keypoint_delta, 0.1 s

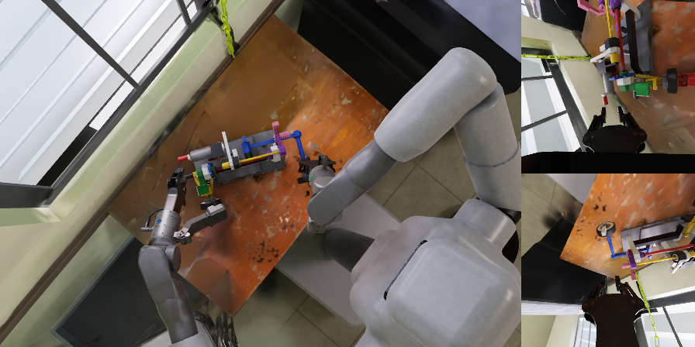R 145 1109 107, 0 92 40, -100 1 -2, 24. L -192 1140 66, 7 67 74, 10 73 -68, 28. Camera 1330, 1 100 7, 100 -1 0

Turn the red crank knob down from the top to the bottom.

R500500500504500500495500500 L497497508500498503498506497
